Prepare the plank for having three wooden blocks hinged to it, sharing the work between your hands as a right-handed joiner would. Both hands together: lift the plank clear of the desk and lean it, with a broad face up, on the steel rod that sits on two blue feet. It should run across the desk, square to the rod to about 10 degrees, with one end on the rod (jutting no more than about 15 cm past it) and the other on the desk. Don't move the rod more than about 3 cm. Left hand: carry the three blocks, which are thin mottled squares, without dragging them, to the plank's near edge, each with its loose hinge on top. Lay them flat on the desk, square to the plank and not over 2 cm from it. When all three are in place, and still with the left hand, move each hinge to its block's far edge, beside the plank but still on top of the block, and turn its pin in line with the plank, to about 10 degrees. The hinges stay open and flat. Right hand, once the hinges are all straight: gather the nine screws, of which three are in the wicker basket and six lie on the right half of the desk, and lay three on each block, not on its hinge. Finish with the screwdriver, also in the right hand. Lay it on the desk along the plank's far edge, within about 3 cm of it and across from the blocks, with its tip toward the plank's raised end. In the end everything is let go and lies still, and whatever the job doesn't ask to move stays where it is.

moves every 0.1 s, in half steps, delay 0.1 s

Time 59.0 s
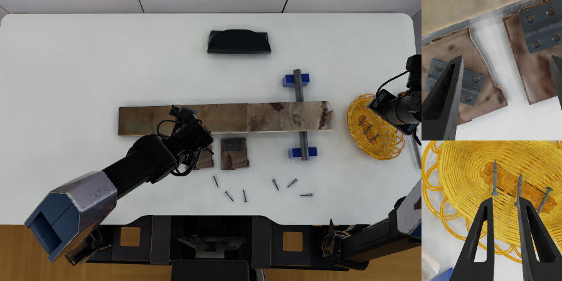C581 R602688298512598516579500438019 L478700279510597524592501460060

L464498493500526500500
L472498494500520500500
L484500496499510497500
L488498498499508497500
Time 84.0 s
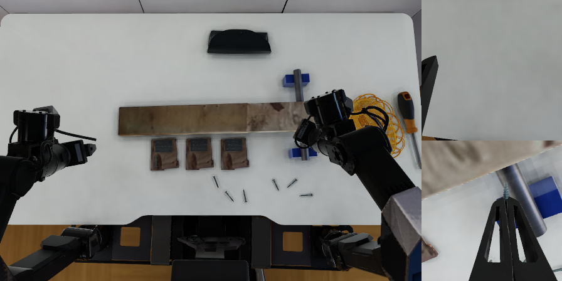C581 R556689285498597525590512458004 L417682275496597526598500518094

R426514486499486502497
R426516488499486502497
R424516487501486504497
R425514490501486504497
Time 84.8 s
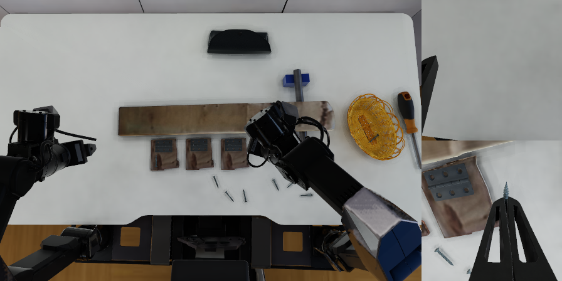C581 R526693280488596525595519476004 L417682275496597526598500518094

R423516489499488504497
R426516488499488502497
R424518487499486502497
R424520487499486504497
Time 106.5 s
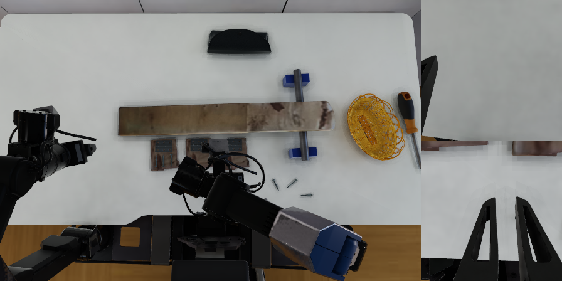C581 R506698258500598520600499505015 L417682275496597526598500518094

R548490467501492504500
R540492472501494504500
R523494483
R518496485502496501500
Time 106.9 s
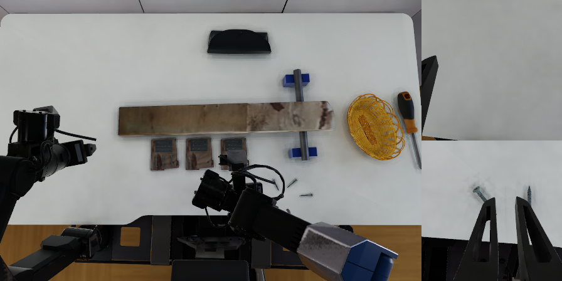C581 R514697253499598520600500508015 L417682275496597526598500518094

R516498487502494501500
R518500485
R515498488
R514498490
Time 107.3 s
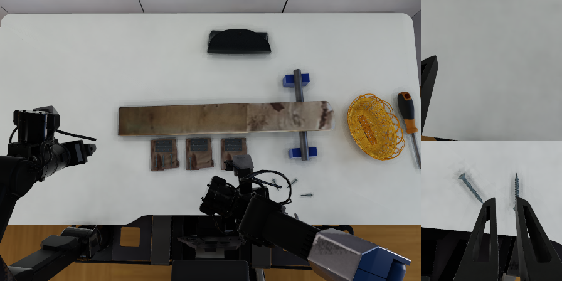C581 R517697250498598520599500510015 L417682275496597526598500518094

R512500490499496502500
R512500490
R514500490
R507498492
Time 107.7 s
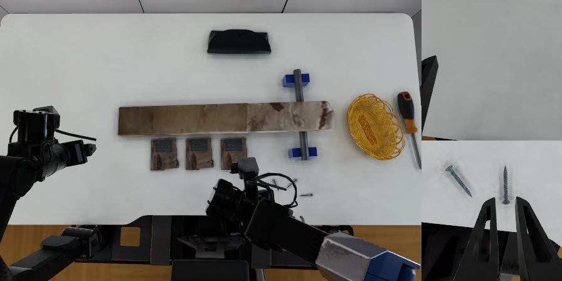C581 R520697249498598521599500511015 L417682275496597526598500518094

R501498496
hold
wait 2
R501524496500494500500
R500548494500490500500
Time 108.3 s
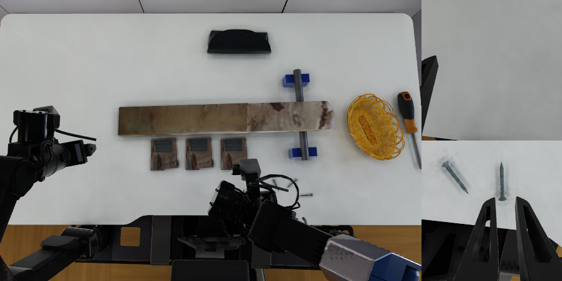C581 R519698249496598521599501513015 L417682275496597526598500518094

R505558493499492497500
R504556495
R503546497
R503536497
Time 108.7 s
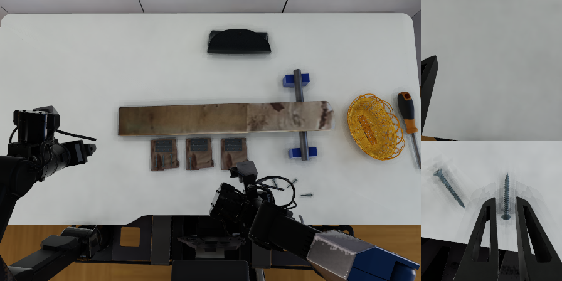C581 R520707248495598521599501516015 L417682275496597526598500518094

R503520499499498497484
R503510499499498497484
R501504498500500500495
R501504498
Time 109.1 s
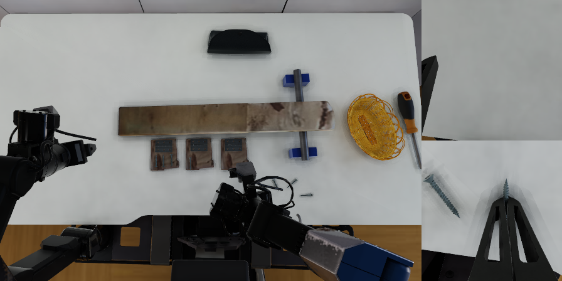C581 R520709248496598521599501517004 L417682275496597526598500518094

R501504498
R501504498
R503488499
R503472499
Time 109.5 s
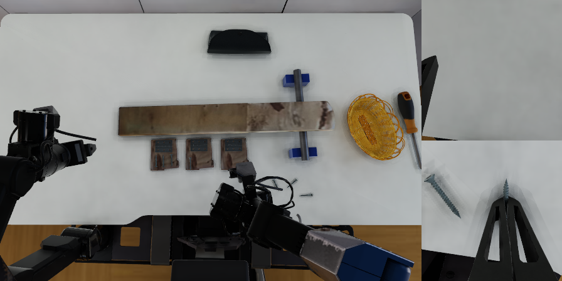C581 R520709248496598521599500517004 L417682275496597526598500518094

R500456500
R493446502
R495462502
R495480502
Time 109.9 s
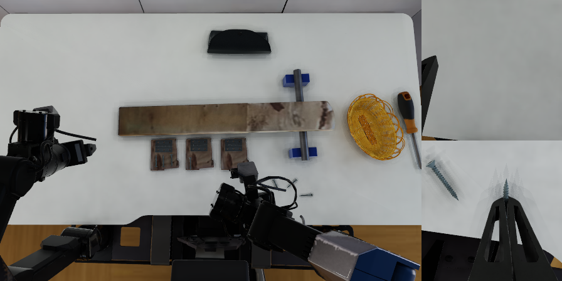C581 R521703248498598520599499517004 L417682275496597526598500518094

R497492501
R497494501
R497494501
R497494501
R497494501
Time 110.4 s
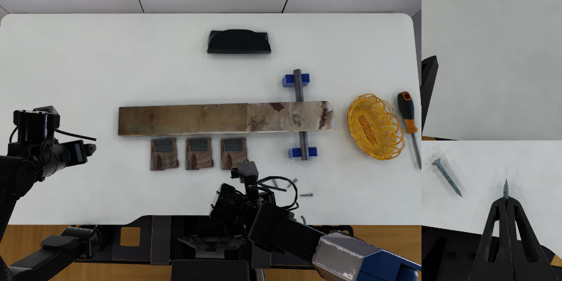C581 R521702248497598521599500517004 L417682275496597526598500518094

hold
hold
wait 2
R481494517500504500496
R463486531500508500496
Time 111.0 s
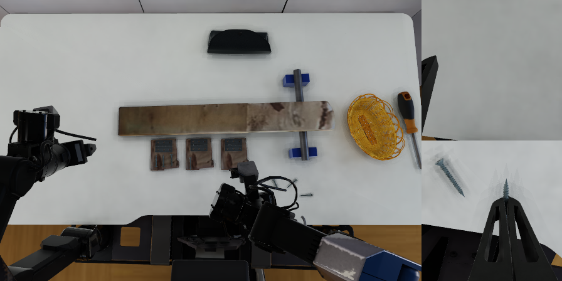C581 R520701248496598521599500517004 L417682275496597526598500518094

R448492543501510498496
R446502548499512496496
R445510550498512495496
R445514550497512497496
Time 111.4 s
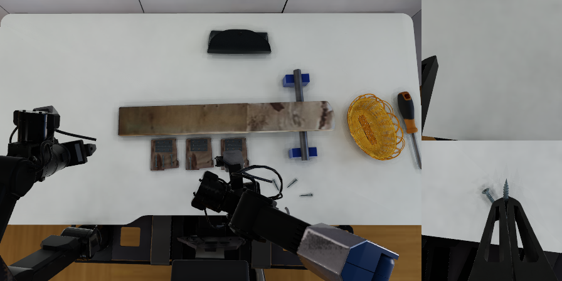C581 R508697256496598521599502511004 L417682275496597526598500518094

R445518550498514495496
R447520551498514495496
R445528550498512495496
R447534551498512495496
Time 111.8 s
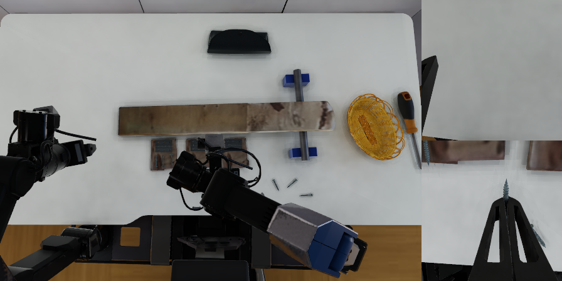C581 R499697264497598521600502504004 L417682275496597526598500518094

R454544543498508495496
R465554536498504495496
R484554520498502495496
R496548511
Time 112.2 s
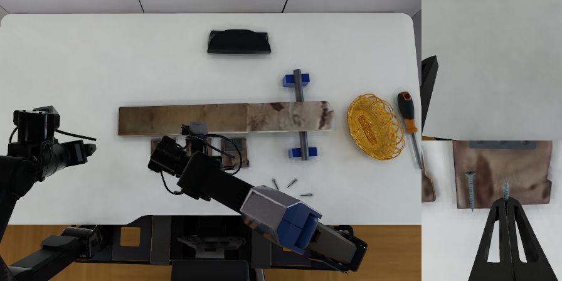C581 R490704271499598521600501500004 L417682275496597526598500518094

R502528507499502497514
R505512504499502497508
R505504504
R503502503
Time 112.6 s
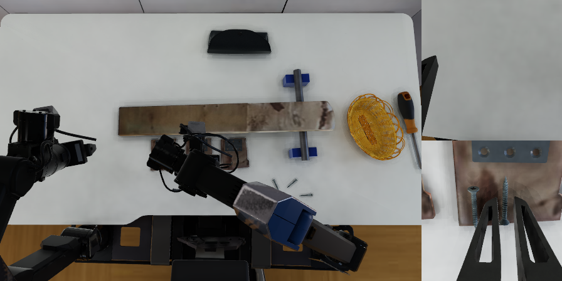C581 R489706271499598521600501500012 L417682275496597526598500518094

R510478497
R515456493
R519440488502500501504
R521434482
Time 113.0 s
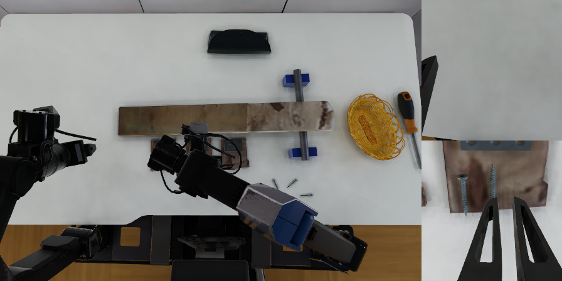C581 R492701270501598519600499500013 L417682275496597526598500518094

R515456488
R503478497
hold
hold
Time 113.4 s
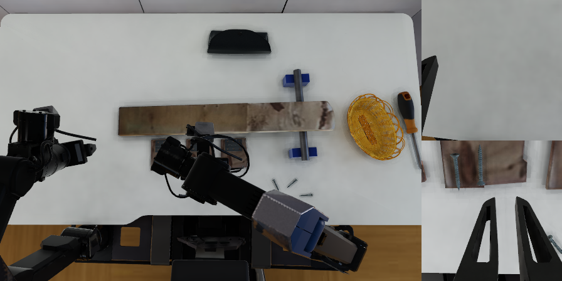C581 R494694268500598520600500499015 L417682275496597526598500518094

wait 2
R501502498500498500500
R505502491500490500500
R509498482500480500500
R515494469498470499500
R522490463499462502500
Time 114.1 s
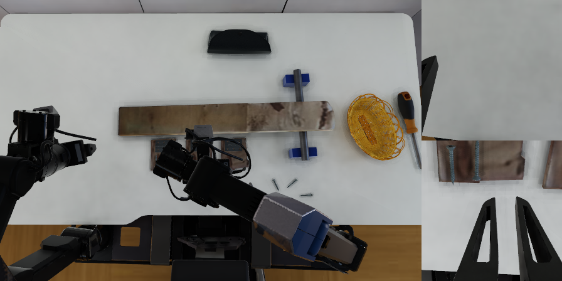C581 R496695266499598520599499512015 L417682275496597526598500518094

R528492457499458502500
R534492453501458504500
R537494450501456504500
R543496452501456504500
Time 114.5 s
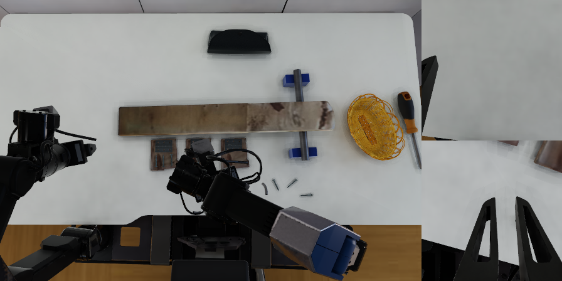C581 R501697257493598518591499542015 L417682275496597526598500518094

R542496456501460504500
R539498463502468505500
R530500470502476505500
R520498480501484503500
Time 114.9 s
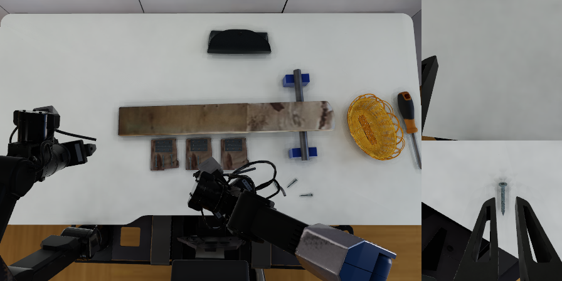C581 R508698250488598516579499562015 L417682275496597526598500518094

R508496490501492503500
R501498496
hold
hold
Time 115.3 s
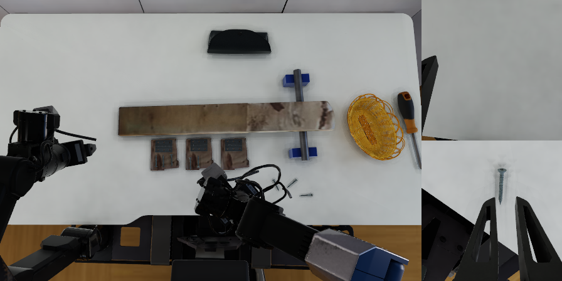C581 R509697249487598517577500564015 L417682275496597526598500518094

hold
R504524495500502500500
R505546491500506500500
R508558490
R507556494
